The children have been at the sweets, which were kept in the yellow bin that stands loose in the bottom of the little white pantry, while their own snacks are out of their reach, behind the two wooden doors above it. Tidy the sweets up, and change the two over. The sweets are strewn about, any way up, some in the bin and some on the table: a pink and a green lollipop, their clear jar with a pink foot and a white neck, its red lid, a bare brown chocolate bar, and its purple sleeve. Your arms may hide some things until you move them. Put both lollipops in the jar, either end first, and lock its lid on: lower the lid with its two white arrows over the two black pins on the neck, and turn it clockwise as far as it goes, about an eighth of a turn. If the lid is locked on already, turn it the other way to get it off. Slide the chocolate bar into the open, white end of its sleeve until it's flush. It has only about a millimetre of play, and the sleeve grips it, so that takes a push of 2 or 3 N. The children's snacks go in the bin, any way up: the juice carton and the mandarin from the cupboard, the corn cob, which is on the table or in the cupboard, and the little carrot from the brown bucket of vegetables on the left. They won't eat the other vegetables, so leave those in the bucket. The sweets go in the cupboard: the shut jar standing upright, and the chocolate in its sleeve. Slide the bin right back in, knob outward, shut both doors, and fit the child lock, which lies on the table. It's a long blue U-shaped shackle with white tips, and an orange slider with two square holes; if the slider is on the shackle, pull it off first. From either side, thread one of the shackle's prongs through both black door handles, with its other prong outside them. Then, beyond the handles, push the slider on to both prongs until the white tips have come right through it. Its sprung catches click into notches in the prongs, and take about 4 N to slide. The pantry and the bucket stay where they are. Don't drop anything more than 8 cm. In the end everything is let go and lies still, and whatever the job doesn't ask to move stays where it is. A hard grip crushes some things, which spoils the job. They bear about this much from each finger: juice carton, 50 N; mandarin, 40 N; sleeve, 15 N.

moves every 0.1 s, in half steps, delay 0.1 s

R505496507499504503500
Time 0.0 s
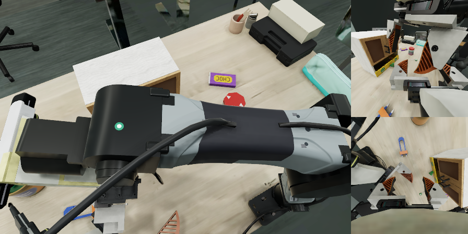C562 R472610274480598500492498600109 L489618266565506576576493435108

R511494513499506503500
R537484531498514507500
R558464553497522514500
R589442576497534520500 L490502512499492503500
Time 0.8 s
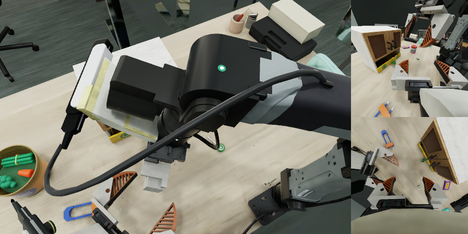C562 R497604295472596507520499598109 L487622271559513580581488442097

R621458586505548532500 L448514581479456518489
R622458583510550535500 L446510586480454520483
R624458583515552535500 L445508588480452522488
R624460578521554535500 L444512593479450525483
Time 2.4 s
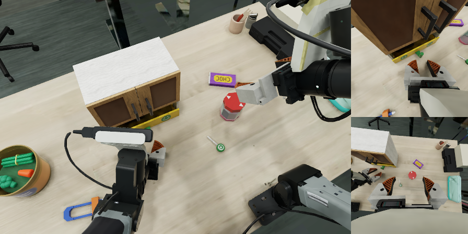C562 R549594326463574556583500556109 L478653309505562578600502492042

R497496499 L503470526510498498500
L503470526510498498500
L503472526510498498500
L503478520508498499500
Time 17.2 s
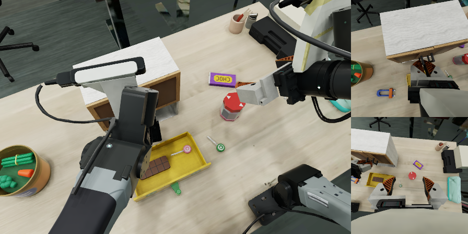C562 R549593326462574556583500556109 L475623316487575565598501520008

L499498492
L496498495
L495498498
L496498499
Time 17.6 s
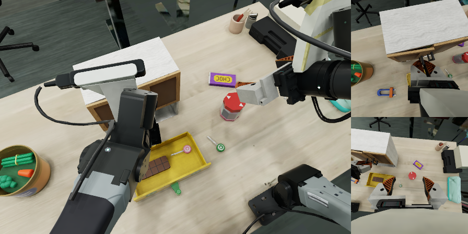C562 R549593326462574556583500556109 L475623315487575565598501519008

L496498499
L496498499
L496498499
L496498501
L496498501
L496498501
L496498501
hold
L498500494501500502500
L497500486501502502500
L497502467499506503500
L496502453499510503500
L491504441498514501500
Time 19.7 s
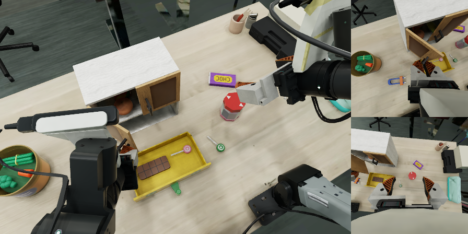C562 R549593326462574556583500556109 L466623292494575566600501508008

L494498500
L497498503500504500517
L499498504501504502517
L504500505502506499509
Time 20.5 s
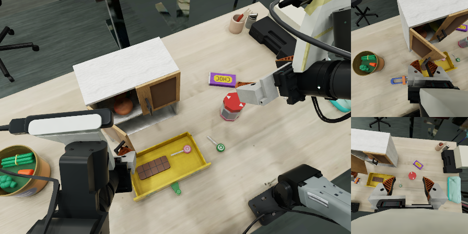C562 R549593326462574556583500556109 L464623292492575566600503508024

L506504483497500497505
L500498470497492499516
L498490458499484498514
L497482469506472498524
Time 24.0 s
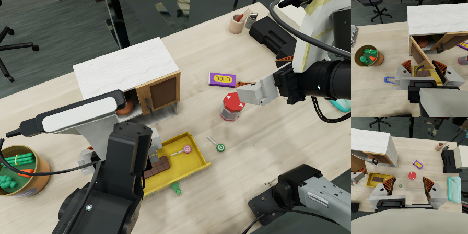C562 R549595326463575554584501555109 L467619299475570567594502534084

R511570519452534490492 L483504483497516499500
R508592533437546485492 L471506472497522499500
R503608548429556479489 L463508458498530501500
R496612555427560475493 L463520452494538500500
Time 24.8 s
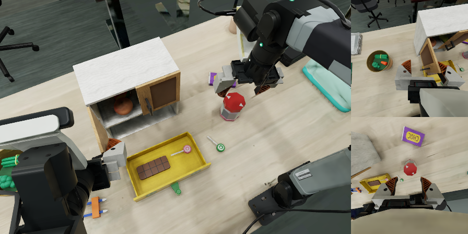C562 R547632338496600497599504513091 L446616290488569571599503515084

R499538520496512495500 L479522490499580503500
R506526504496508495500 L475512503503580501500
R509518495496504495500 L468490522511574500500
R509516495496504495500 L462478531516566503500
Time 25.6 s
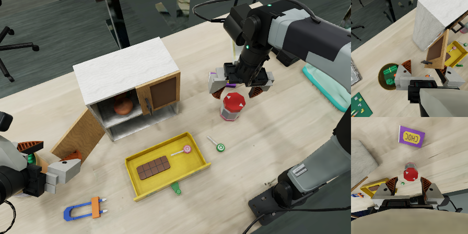C562 R546636339497600496599503510091 L428621294518574565596501473084

R508510497 L489484510511512496500
R506506498 L499486496511510494500
R504502499 L509488471509510495500
L511490454509512495500
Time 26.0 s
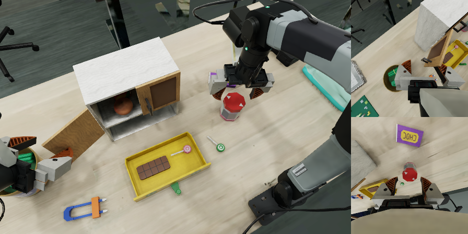C562 R547637339499600496600501508091 L425621292520574564596500471084

L507486444511510496500
L502482442515510499500
L503478456517508500500
L502482471517506500500
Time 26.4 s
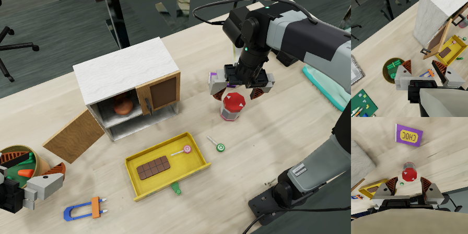C562 R547637339499600496600501508091 L422620283520574564596500471084

L512486487515506499500
L519488495514506497500
L525488497513506495500
L525490497511504494500
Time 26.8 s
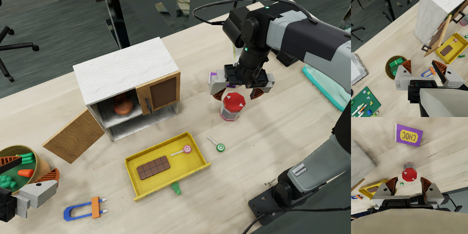C562 R547637339499600496600501508091 L421620282519574565595502470084

L525492497511504494500
L523492498510504492500
L519492499510504492500
L513496500507502495500
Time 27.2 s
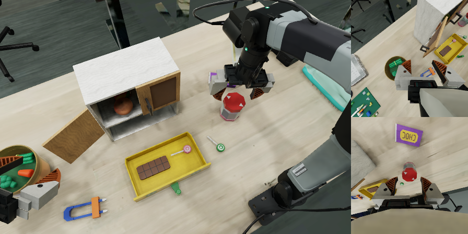C562 R547637339499600496600501508091 L423619282520572567595502469084

L511498500
L504498501
hold
hold
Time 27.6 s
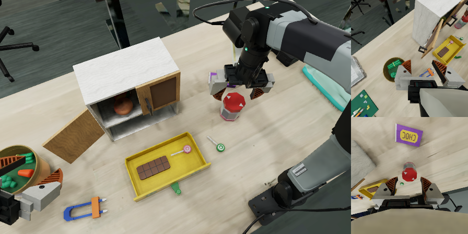C562 R547637339499600496600501508091 L424618282522570568595501469084

hold
L502494493494494502500
L504486488488488507500
L517454481485478518500
L526428478483470530500
L546402487492466537500
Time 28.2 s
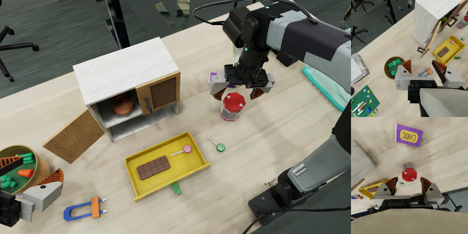C562 R547637339499600496600501508091 L428612280512573567596508473084

L552392498499462539500
L561406522508466529500
L562422541516470520500
L570464558511474507500
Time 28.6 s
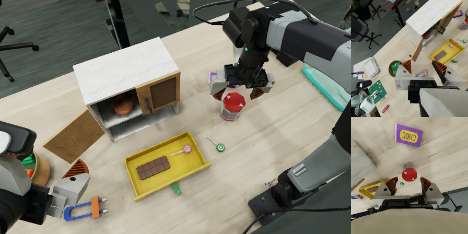C562 R547637339499600496600501508091 L446596284497569572593527477084

L577496566508478497500
L582534568498478494500
L586564567490476491500
L589584563486472497500
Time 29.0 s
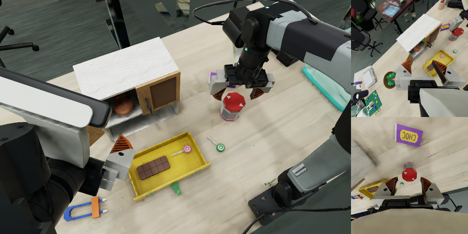C562 R547637339499600496600501508091 L468597295503566575593526473084

L590588559489468500500
L593584551496464506500
L592578549503460509500
L600570547514456510500
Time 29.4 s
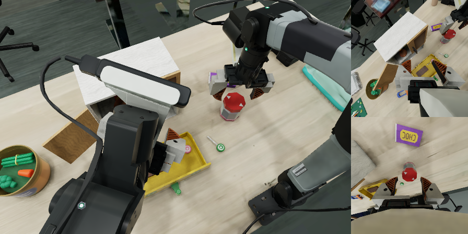C562 R547637339499600496600501508091 L492611304502570571594524474084

L603562548524454508500
L609554548537454502500
L615544552545456496500
L616540556550460484500
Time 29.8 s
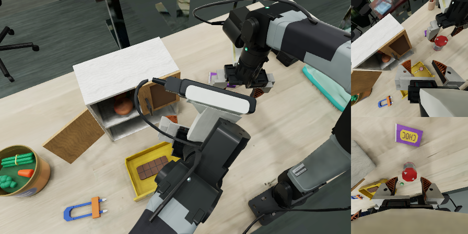C562 R547637339499600496600501508091 L517624311495561579596525487085

L617538559551466475500
L609536565548476468500
L599546562543484467500
L572564557532490476500
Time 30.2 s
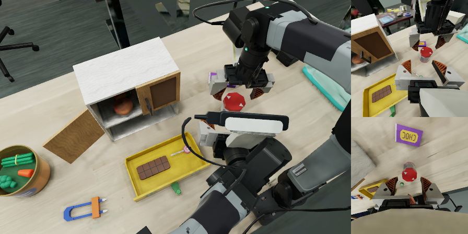C562 R547637339499600496600501508091 L541634321501538593600504497085

L555582550522496484500
L528578547511496494500
L515568548
L505540543501494504500
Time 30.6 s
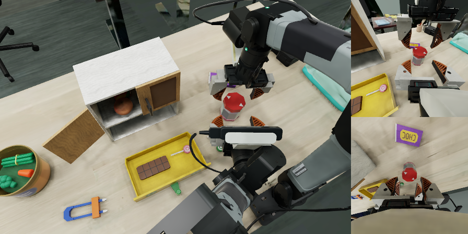C562 R547637339499600496600501508091 L547647326504533594600499496085

L496520542501492504500
L496508529503492503500
L499506520503494503500
L498510511501494504500
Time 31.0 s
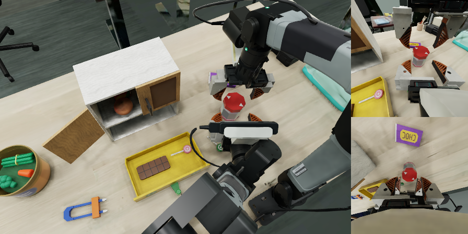C562 R547637339499600496600501508091 L547649330504533594600499496085

L498510511501494504500
L496508512503494503500
L496508512503492503500
L493508509501492504500
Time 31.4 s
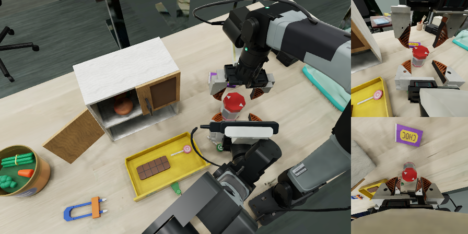C562 R547637339499600496600501508091 L547650330504534594600500496085

L492500507503492503500
L491496505503494501500
L492498503
L496500501
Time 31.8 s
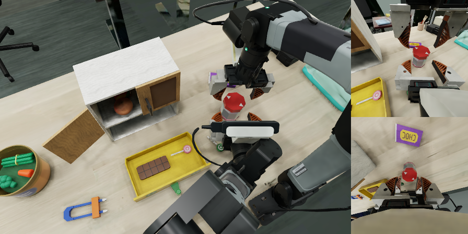C562 R547637339499600496600501508091 L546650331501533595600501499085

hold
hold
hold
hold
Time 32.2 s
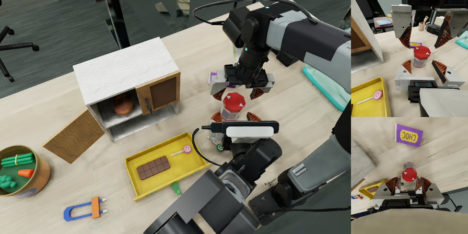C562 R547637339499600496600501508091 L546650331500532595600501499085

L502504506
L502508512498502501500
L501512527
L503516537
L505518543
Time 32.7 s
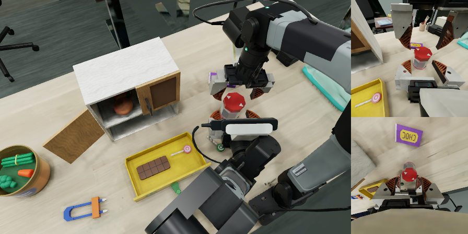C562 R547637339499600496600501508091 L545651335499532595600501501085

L509520542496506501500
L511516530496506501500
L512510521497506499500
L512506510499508498500
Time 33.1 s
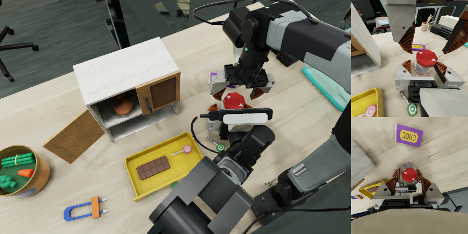C562 R547637339499600496600501508091 L545653342497532595600501502085

L511506507499506498500
L512504504497506499500
L513502502499506498500
L513500500499506498500
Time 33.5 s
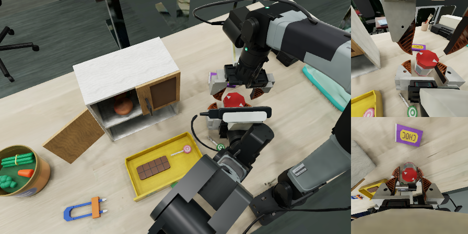C562 R547637339499600496600501508091 L545653342497532595600502502085

L511502500499506498500
L511502500499506498500
L508502499
L506500500
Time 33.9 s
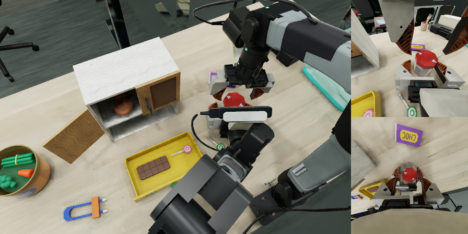C562 R547637339499600496600501508091 L546654342499533594600501500085

hold
hold
hold
hold
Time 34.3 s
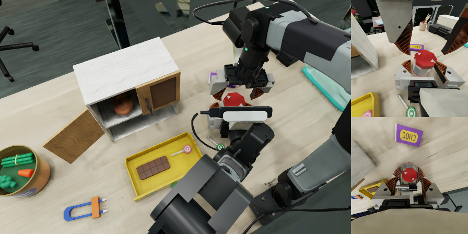C562 R547637339499600496600501508091 L546654342500533594600501499085

hold
L497500499500500500463
L497502499500500500463
L497502499498500501484
L497502499498500501486
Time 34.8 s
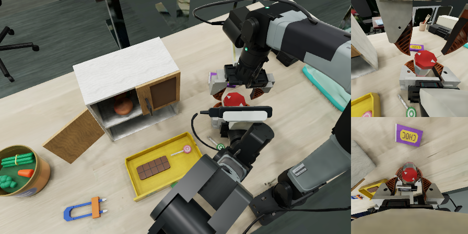C562 R547637339499600496600501508091 L546653343501533595600501499063

L497502499498500501486
L497502499498500501486
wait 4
R498508505501498502500
R496516512503498503500
R498532507
R503542501
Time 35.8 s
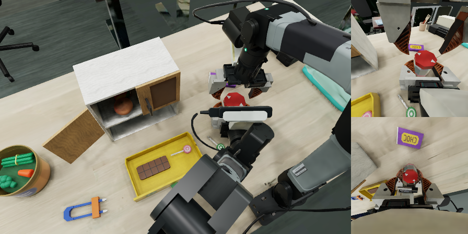C562 R546639341497600499600503509091 L546653343501533595600501499063

R506540494
R508536493
R510528492495500498500
R509520490493500498500
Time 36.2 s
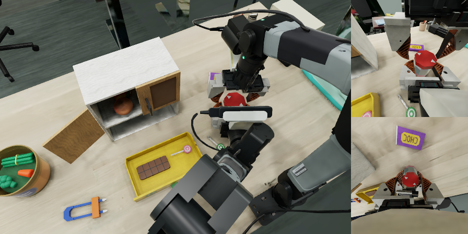C562 R547644340498600498600502509091 L546653343501533594600501499063

R507512495495500498500
R504510499
R503510497
R503510497
R504510499
R504510499
R504510499
R504508499
R501508497
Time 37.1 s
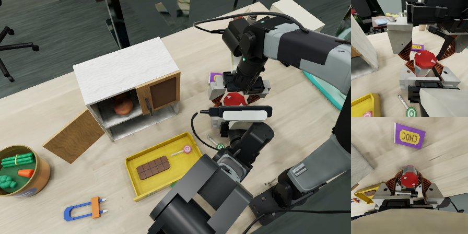C562 R548645339498600497600502509091 L546653343501533594600501499063

R501506497
hold
hold
hold
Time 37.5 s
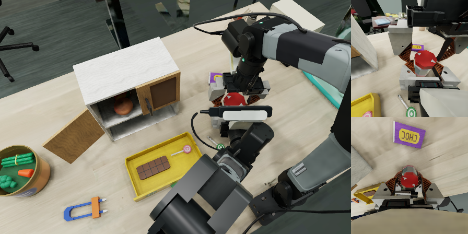C562 R548645339498600496600502509091 L546653343501533594600501499063

hold
R500500500500500500460
R500500500500500500460
R500500500500500500478
R500500500500500500486
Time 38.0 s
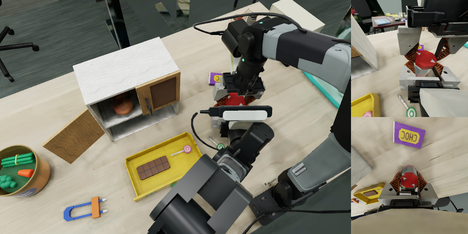C562 R548645339499600496600502509063 L546653343501533594600501499063

R500500500500500500486
R500500500500500500486
R500500500500486500490
R500500500500474500490
R500500500500452500490
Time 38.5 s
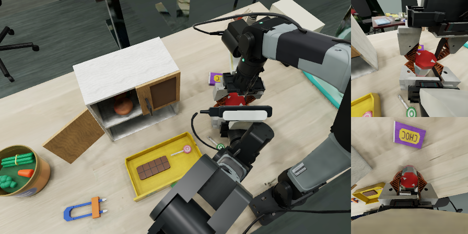C562 R548645339499600496599502513063 L546653343501533594600501499063

R500500500500436500490
R500500500500420500490
R500500500500410500490
R497500499500416500490
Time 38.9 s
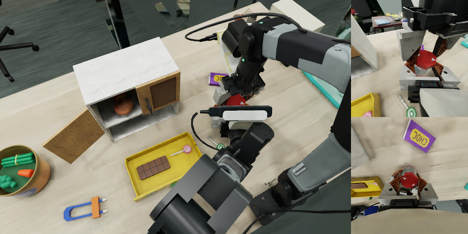C562 R548645340500600496589502545063 L546653343501533594600501499063

R497500499500424500490
R497500499500446500490
R497500499500464500490
R499500498500480500490
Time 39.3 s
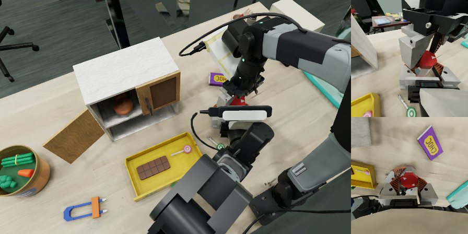C562 R547645340501600496573502569063 L546653343501533594600500499063

R499500498500488500490
R499500498500492500490
R499500498500492500490
R499500498500494500490
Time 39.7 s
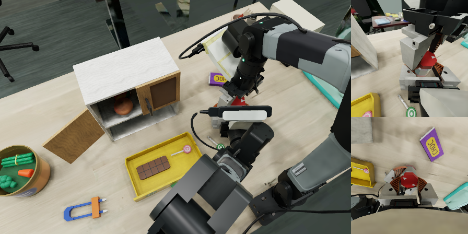C562 R547645340501600496571502571063 L546653343501533594600500499063

R501498497500494500490
R501494497500494500490
R501490496500494500490
R501488497
R499484498
R498482501
R498482505
